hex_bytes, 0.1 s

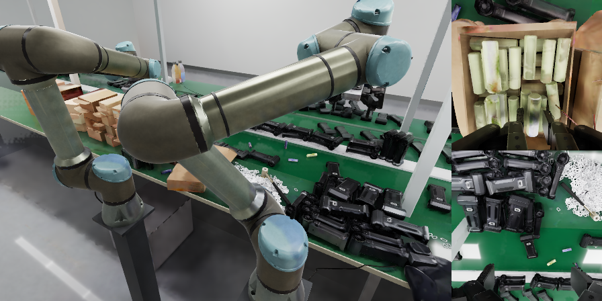R 368 285 728, 23 88 42, -87 -1 49, 88. L -386 464 1242, 13 97 22, -87 1 49, 24. Camera 710, 0 49 87, 100 0 0

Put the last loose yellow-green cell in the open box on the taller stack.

8008008008008008000007C47F1752805805807B74
